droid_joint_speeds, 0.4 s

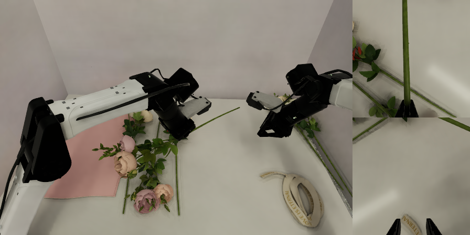R joints 11 95 80 -53 -23 -44, 362 -257 183, 25 45 -86, 87 -50 -1, 30. L joints -50 128 124 -59 0 5, 353 -13 170, 28 -35 -89, -82 -58 -3, 5. Camera -156 16 691, 75 0 -66, 1 -100 1

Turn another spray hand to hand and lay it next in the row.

[-0.23, -0.03, -0.16, 0.18, 0.28, 0.09, 0.66, 0.03, 0.11, 0.16, 0.01, 0.12, -0.44, 1.00]
